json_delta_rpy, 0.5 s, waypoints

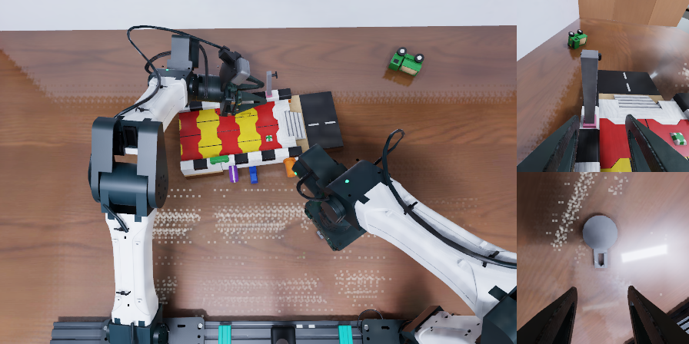R 208 -92 73, 0 1 -100, -83 -56 0, 46. L 511 44 92, 8 -95 -29, -99 -11 9, 44. Camera 54 30 794, 35 2 -93, 0 -100 -2

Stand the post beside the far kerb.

{"right": {"position": {"x": 0.2, "y": 0.3, "z": 0.0}, "grip": 0.50}, "left": {"position": {"x": 2.3, "y": 22.8, "z": 30.4}, "rotation": {"roll": -0.7, "pitch": -3.0, "yaw": 0.4}}}
